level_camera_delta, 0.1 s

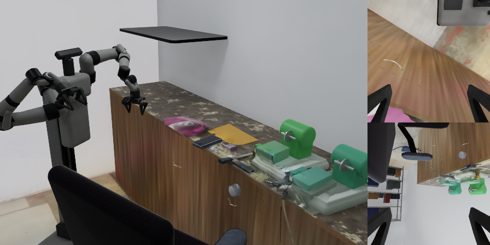R -494 493 1584, 70 61 -36, 46 1 89, 89. L -282 652 1967, -1 100 1, -90 -1 44, 89. Base. Camera 801, 0 34 94, 100 0 0

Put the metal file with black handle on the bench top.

R500500500 L500500500 B510503494
